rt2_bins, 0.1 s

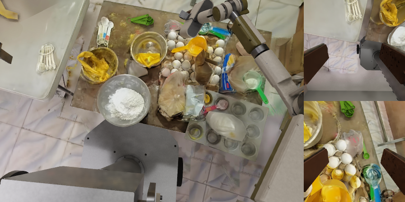R 720 -236 168, 40 30 -86, 86 -44 25, 84. L 406 385 406, -3 0 -100, 2 -100 -1, 84. Camera 175 -174 1041, 20 5 -98, 9 -100 -4

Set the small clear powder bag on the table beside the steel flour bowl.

0 137 132 118 126 124 132 0 128 128 128 128 128 128 0
